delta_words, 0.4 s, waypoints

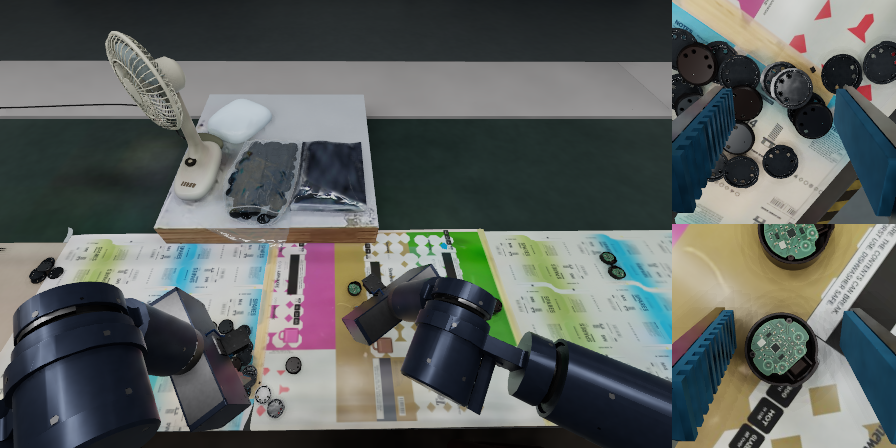R 68 589 228, -23 91 33, 81 -1 58, 44. L -155 522 99, 11 99 8, 58 0 -81, 43. Camera 610, 1 81 59, 100 -1 0

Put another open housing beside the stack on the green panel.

R left 2 down 2 near 4 tipaway 0 open 1 L right 0 close 1
